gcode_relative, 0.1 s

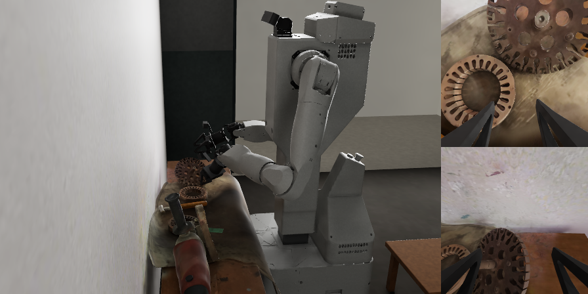R 446 -241 174, 92 1 -38, 1 -100 -1, 89. L 412 -75 66, 42 -43 -80, -71 -70 0, 54. Camera 547 1797 919, -10 -93 -34, -99 11 0

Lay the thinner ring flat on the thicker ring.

T2 G91 G1 X-0.8 Y-0.1 Z-0.7 A0.1 B-0.1 C0.1 S54.4
